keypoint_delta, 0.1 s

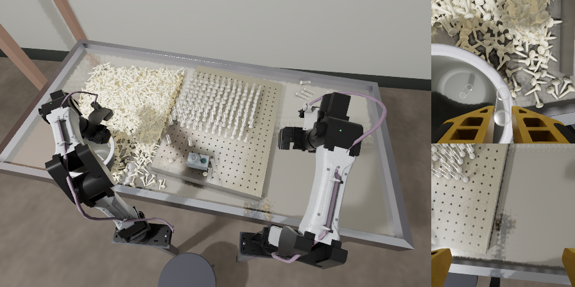R 278 607 353, 4 89 44, 100 -1 -8, 94. L -405 754 448, 14 96 24, 94 -5 -34, 12. Camera 958, 2 87 49, 100 -2 0

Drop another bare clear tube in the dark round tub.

R500500500500500500500500500 L468495494492500511501498508
